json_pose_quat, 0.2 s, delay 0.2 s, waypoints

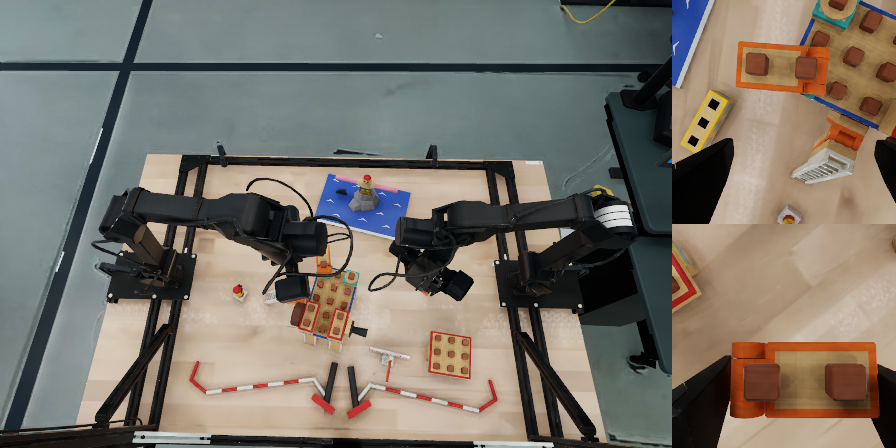R -29 -172 131, -25 17 -96, 62 78 -2, 63. L -24 100 233, 9 -25 -96, -98 -19 -5, 77. Camera -307 13 1034, 42 1 -91, 2 -100 0
{"right": {"position": [-0.029, -0.172, 0.131], "rotation": [0.145, -0.327, -0.933, -0.038], "gripper": 0.063}, "left": {"position": [-0.024, 0.100, 0.233], "rotation": [0.066, 0.761, -0.635, 0.116], "gripper": 0.077}}

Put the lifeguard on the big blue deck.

{"right": {"position": [-0.025, -0.153, 0.142], "rotation": [0.134, -0.383, -0.912, -0.050], "gripper": 0.022}, "left": {"position": [-0.033, 0.115, 0.229], "rotation": [0.059, 0.769, -0.625, 0.122], "gripper": 0.078}}
